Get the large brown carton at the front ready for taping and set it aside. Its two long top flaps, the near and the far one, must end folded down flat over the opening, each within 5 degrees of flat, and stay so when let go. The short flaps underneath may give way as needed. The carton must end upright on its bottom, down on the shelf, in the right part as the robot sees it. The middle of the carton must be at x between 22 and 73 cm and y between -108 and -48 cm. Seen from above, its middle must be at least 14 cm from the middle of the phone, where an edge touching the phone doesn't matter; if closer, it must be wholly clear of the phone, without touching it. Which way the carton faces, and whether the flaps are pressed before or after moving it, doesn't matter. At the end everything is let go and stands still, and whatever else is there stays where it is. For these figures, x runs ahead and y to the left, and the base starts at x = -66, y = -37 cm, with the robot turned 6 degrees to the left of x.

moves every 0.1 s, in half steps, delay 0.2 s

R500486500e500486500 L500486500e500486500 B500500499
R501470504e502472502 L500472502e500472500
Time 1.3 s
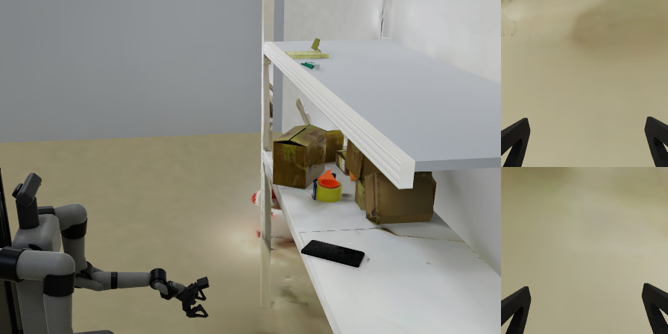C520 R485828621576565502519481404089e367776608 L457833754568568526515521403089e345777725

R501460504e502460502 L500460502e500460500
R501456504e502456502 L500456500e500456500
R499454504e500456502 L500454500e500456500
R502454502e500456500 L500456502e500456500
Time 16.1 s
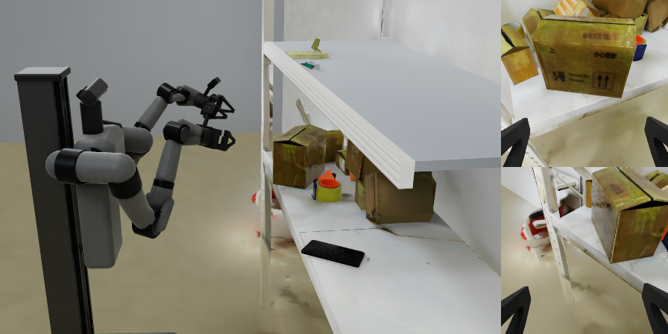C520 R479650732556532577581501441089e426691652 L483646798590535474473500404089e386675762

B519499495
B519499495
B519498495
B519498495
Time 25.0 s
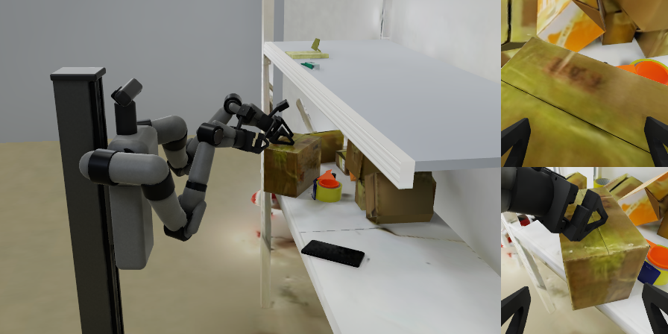C520 R508650725560533573577501437089e449691648 L540660760585553499498501400089e438679753

hold
R504504502498500498500 L500474506
R506508506494502496500 L498446510500502500500
R508514510492502496500 L498448520506518496500
R510514508492504494500 L501454530514530488500
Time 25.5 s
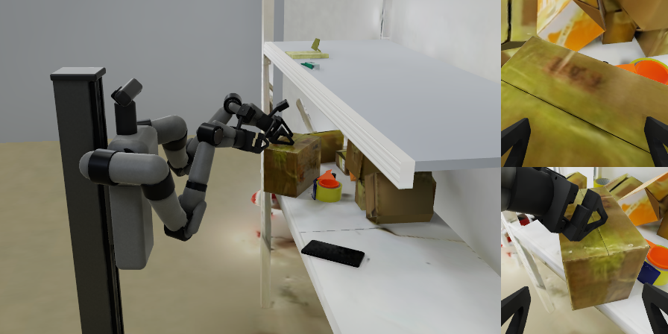C520 R508651725560533573578500437089e450690648 L539660760584554498497501400089e437678754

R510518510490504492500 L497482542518534490500
R510522514488504492500 L497502540516534494500e425444544
R512522514488504492500e494498506 L497502544516534494500e445456529
R512522514488504490500e492498508 L497498540516534492500
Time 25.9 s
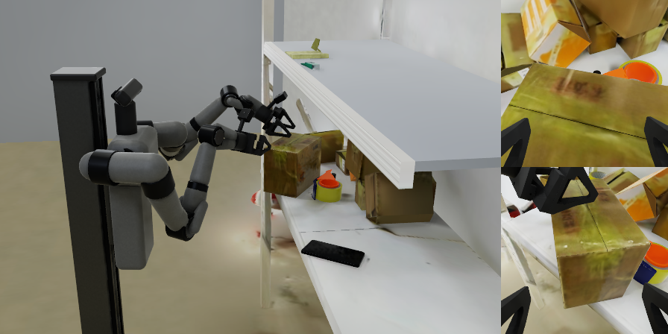C520 R510655727562536569576493435089e451690647 L539653764585549481475507403089e428668764

R510524518490504494500 L497496540516534492500
R512524518490504494500 L497494540516536492500
R512522516488504492500 L497490540516536490500
R512520516488504490500 L497488538516536488500
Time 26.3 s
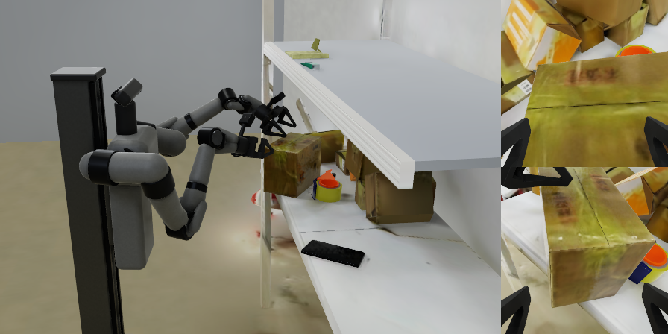C520 R512661729566539564573483434089e450690647 L538655771580547464452516414089e421662767

R512518516488504490500 L497492536516536490500
R512518516488504490500 L499494536516536492500
R514518516488504490500 L501486532516536490500
R514518516488504490500e492496516 L501480528516536488500
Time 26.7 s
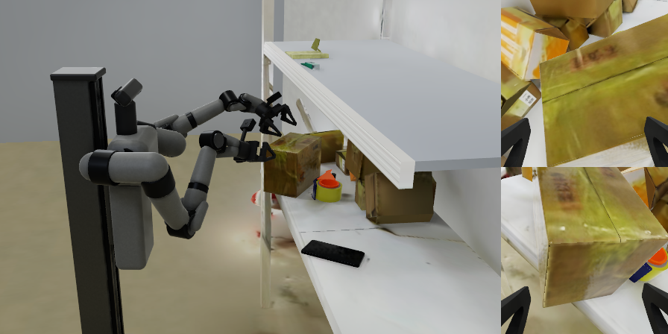C520 R515667732570542558571473435089e451689647 L537657779572546448433526431089e422658769

R512516516490504492500e490496518 L502500522518528484500
R506518520492502494500 L506516518518520482500
R508514514492504494500 L508532506516514484500
R506508510494502496500 L506536502512510488500
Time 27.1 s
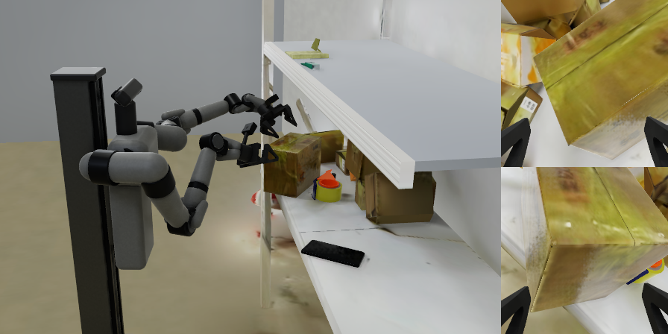C520 R517672735574542552567463435089e451688649 L536660785563547438422538450089e428652770

R506500508498502496500 L508526500510506488500
R504498506 L508510500508504490500
R502500504498500496500 L508502500508504490500
R500498504 L508502500508504490500
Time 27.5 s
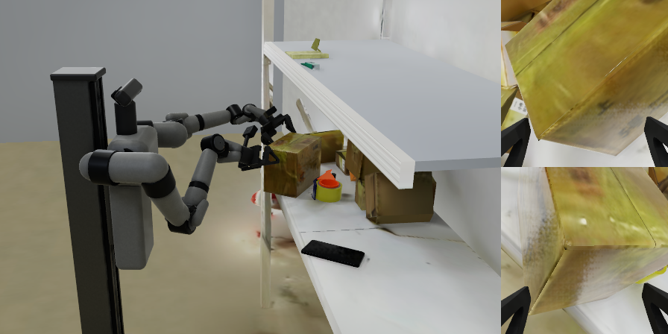C520 R519675737576543549565459436089e451687651 L537670785561548437421545458089e430653769

R502500504e486504510 L508504500506502492500
R502498504e484504512 L506504502504502494500
R498502506500500500500 L506500502506502494500
R498500506 L506498500506502492500
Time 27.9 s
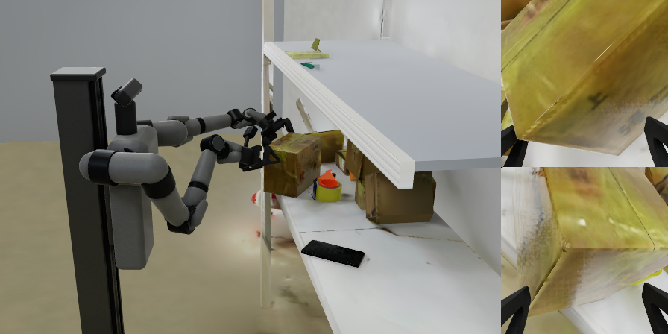C520 R519675737577542548564456436089e451687651 L537674785561548437422548461089e432654768

R500498504 L506498498506504492500
R500498504 L506502500504502494500e510490500
L506496500e506488502
L506484502
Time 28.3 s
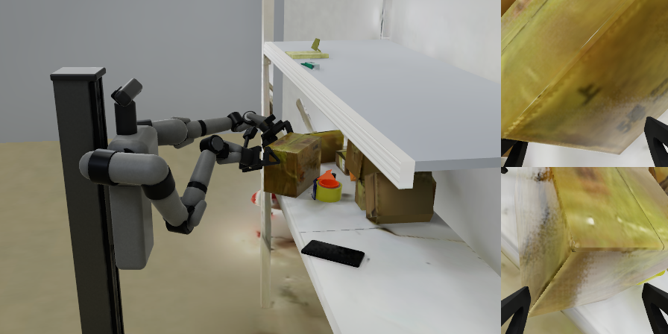C520 R519676738577543548564456437089e450688652 L537677785561548437422551463089e433655768

R500494502 L506474504504500494500
R500496502 L504476502504500494500
L504482500
L504482500
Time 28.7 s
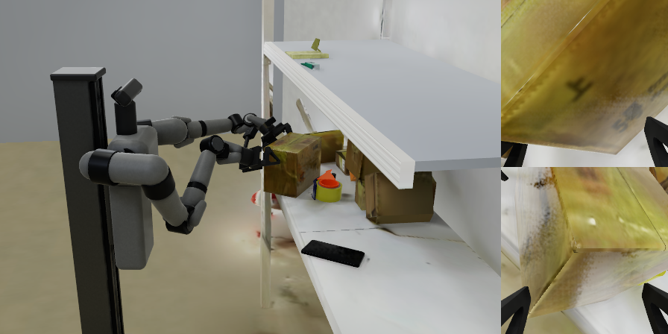C520 R519676738577543548564456437089e449688652 L537679785561548437422550463089e433655768

L504486500
L502488500
L502492500
L502494500
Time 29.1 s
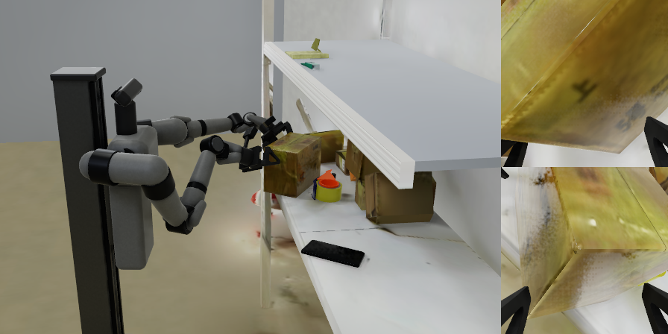C520 R519676738577542548564456437089e449688652 L538677785562548438423552463089e433654768

L500496500
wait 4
R504496506 L500498492
R510496510 L498498486
R514496512 L496502482
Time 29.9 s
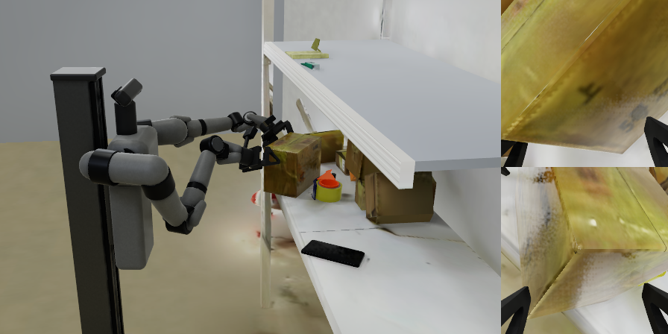C520 R519676738577542548564456437089e449687652 L538676785562547438423553464089e433654768

R516498512500502500500 L494510484
R516498514 L494512480498502504500
R512498520 L493512474498504504500
R504478518 L496490476498506504500
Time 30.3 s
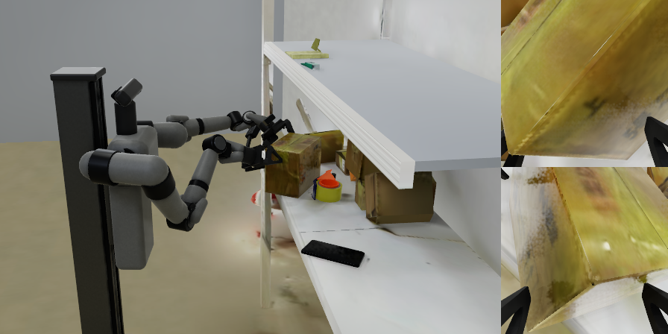C520 R522675740578542546562455436089e450686654 L538675783564547439425554462089e430654769

R494456518502494502500 L495472474500508504500
R490438516502494502500 L495452474500510502500
R490424518504492500500 L495442474500510502500
R488422520504492500500 L496446476500510504500
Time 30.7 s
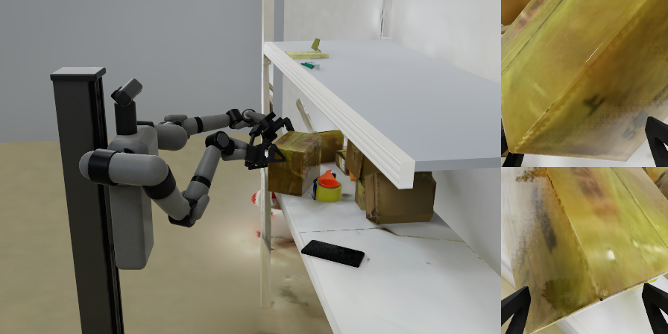C520 R525673739579543543561455435089e452683657 L538671783565546440425553460090e428653769

R488422518504492500500 L495450474500510504500
R490424518504492500500 L495452474500508504500
R490430518504492500500 L495454474502510504500
R488452518504492500500 L495474474502510504500
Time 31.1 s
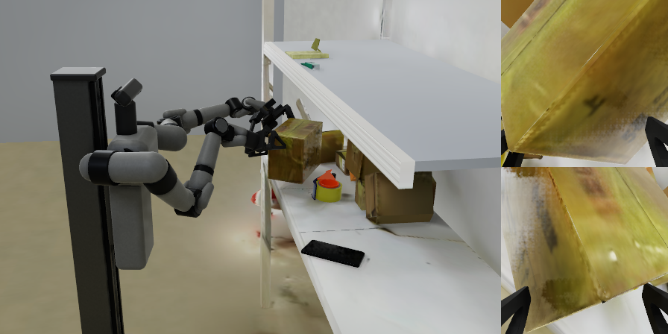C520 R525661740579544543560454435089e455677659 L538659783565546440426553460090e428650770

R486474520506490500500 L496498476500510504500
R486488520504490500500 L494506476500510504500
R486490520504490500500 L494506476500510504500
R486490520504490500500 L494504476500510504500
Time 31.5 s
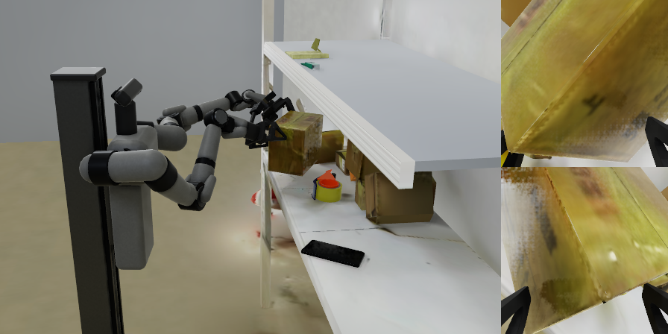C520 R525655740580543542560454434089e457673661 L538653783565546440426554461090e428648770

R486490520504490500500 L494504476500510504500
R486488520504490500500 L496504476500510502500
R486488520504490500500 L496504476500510502500
R486488520504490500500 L496504476500510502500
R486488520504490500500 L496504476500510502500
R486488520504490500500 L496502476500510502500
R486486520504490500500 L496502476500510502500
R486486520504490500500 L496502476500510502500
R494486494504486500500 L499502450500506502500
R503486466504484500500 L503502426500502502500
R511490448502484500500 L504508408500502502500
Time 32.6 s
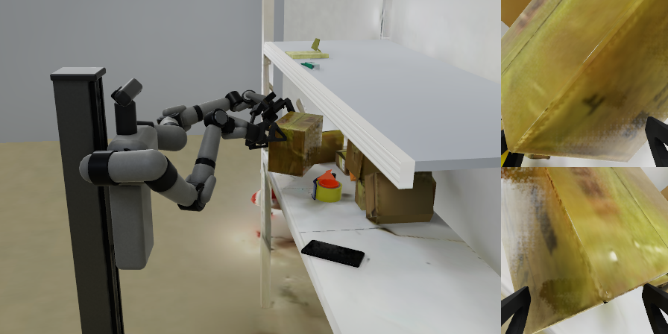C520 R525655739579543543560455435089e458674659 L538654783565547440425553460090e427649770

R507494448500482500500 L502518410500502506500
R505494448500482500500 L502518410500500506500
R498490474500486500500 L499510434
R498492474500486500500 L501506436500502502500
